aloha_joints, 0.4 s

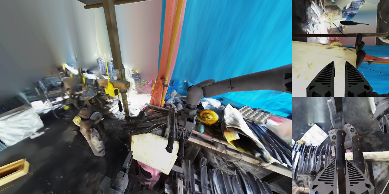R joints 65 -53 -138 -102 9 30 63, 408 -219 28, -20 9 -98, 38 92 0, 29. L joints 99 8 8 -98 -87 2 -37, 365 129 -87, 97 -25 -7, 7 -2 100, 37. Base. Camera 57 24 563, 87 0 -50, 0 -100 0
[1.722, 0.137, 0.133, -1.708, -1.520, 0.042, -0.649, 0.31, 1.143, -0.932, -2.409, -1.780, 0.151, 0.531, 1.108, 0.24, 0.000, 0.000, 0.000]

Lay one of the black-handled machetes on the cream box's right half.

[1.723, 0.147, 0.127, -1.725, -1.524, 0.051, -0.640, 0.32, 1.144, -0.929, -2.412, -1.777, 0.153, 0.532, 1.101, 0.08, 0.000, 0.000, 0.000]
